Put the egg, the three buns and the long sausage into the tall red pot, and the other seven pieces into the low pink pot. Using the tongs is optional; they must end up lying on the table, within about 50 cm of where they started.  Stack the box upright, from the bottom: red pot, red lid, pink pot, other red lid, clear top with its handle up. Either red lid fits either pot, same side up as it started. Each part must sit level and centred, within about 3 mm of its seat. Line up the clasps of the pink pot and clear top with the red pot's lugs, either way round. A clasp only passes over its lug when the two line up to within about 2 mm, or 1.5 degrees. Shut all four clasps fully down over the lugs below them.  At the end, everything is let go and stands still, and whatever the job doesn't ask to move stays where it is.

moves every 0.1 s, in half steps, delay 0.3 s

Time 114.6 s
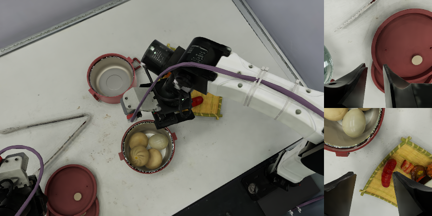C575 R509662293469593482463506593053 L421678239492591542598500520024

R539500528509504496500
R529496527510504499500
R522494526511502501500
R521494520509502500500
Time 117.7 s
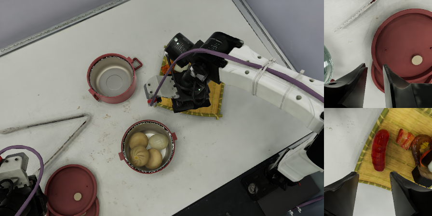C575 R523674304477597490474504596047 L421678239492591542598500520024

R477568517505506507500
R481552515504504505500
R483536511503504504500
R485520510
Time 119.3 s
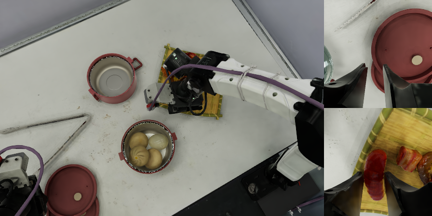C575 R521690305474596494479500598030 L421678239492591542598500520024

R501500498500500500494
R501500498500500500494
R500466500500500500494
R502436501500500500504
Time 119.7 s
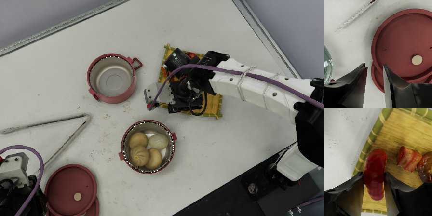C575 R521690305474596494479500598027 L421678239492591542598500520024

R497390496500504500500
R487348495503510504500
R477326480504522505500
R475322462502534501500
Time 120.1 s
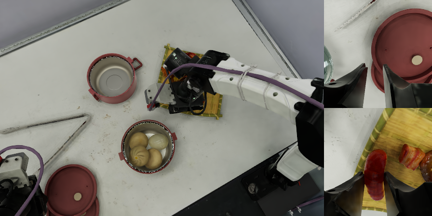C575 R522688305476597493479502598027 L421678239492591542598500520024

R477354442497544496500
R479384434494552494500
R483428434495560493500
R482454438495564493500
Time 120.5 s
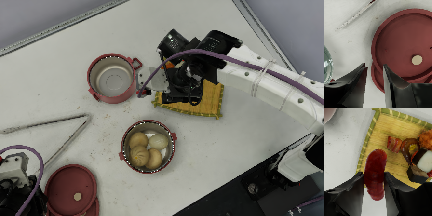C575 R516666304472596498488498599027 L421678239492591542598500520024

R473472444498566495500
R466478450501566498500
R459480455502566501500
R455484457502568501500
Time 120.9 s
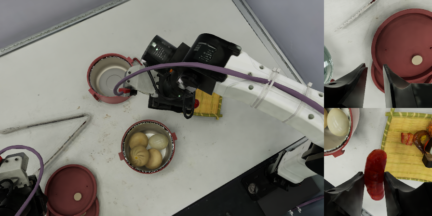C575 R511656294475597502511501599027 L421678239492591542598500520024

R452488458503568499500
R452492458504568500500
R458500461504564500500
R464506467504556500500
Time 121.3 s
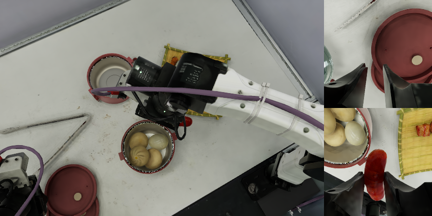C575 R506655286479597508538501592027 L421678239492591542598500520024

R469506477504550502500
R476500489505538503500
R479498493507530504500
R480496496507524504500
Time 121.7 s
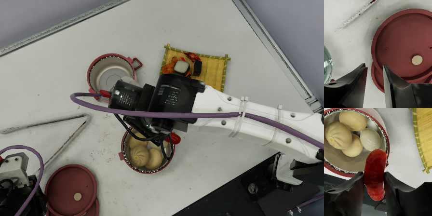C575 R500658278484598512561500580027 L421678239492591542598500520024

R478498495507520504500
R478500495507518504500
R477500497507518504500
R477498497507518504500
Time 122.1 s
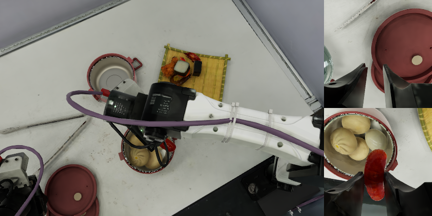C575 R498660276487598514571499570027 L421678239492591542598500520024

R478498499507516504500
R480494503506510506500
R481488506508506507500
R482484508508504507500
